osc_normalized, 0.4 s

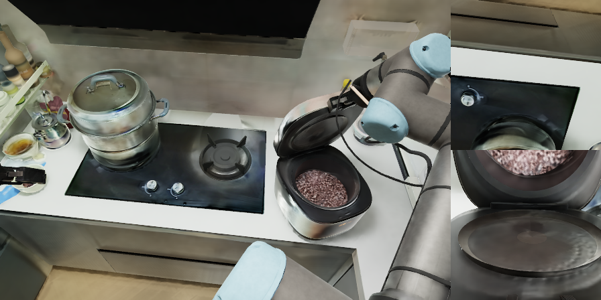R 589 -405 383, 52 18 -84, -33 94 0, 33. L 367 343 374, 49 0 -87, -1 100 -1, 88. Camera -15 -100 929, 64 -1 -77, -1 -100 0

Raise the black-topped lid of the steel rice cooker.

[0.119, 0.044, 0.016, -0.011, 0.041, -0.001, 0.23, 0.000, 0.000, 0.000, 0.000, 0.000, 0.000, -1.00]
